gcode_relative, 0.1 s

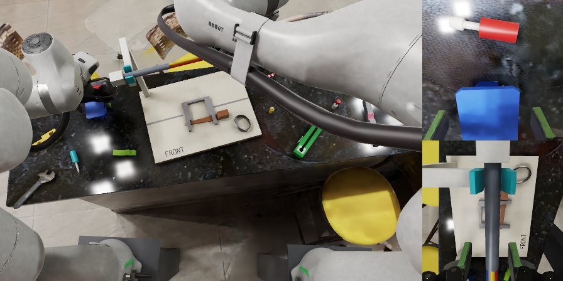R 505 9 310, -1 0 -100, -95 -30 1, 40. L 478 411 30, 0 0 -100, 26 -97 0, 85. Camera 75 5 917, 32 2 -95, 4 -100 -1

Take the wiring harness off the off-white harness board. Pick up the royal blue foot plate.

G4 P0
